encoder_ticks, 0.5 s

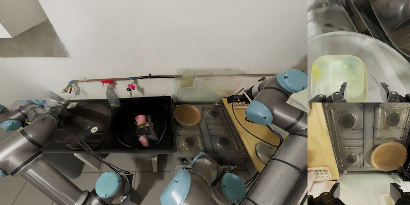R joints 44 -128 110 -95 -71 -41, 369 -372 441, 49 -3 -87, 2 100 -2, 87. L joints 146 -41 58 -120 -92 -94, 375 1083 109, 15 16 -98, -48 -85 -21, 61. Camera -106 58 970, 66 4 -75, 3 -100 -2
2550,595,3302,969,1245,1580,87,3711,1580,2710,687,1002,973,61

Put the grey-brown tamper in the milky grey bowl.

2550,595,3302,969,1245,1580,87,3711,1576,2708,690,1002,974,60
